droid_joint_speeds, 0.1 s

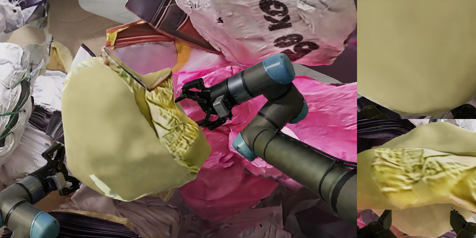R joints -62 -135 -104 3 138 106, 578 102 192, -1 83 -55, 89 26 37, 88. L joints -43 -129 -106 -53 55 -32, 566 454 90, 23 -58 -78, -96 0 -29, 88. Camera 487 142 1240, 8 -2 -100, -34 -94 -1

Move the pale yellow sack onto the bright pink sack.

[0.01, -0.01, 0.01, 0.01, -0.01, 0.01, 0.00, 0.01, -0.01, 0.01, -0.03, -0.03, 0.01, 0.00]
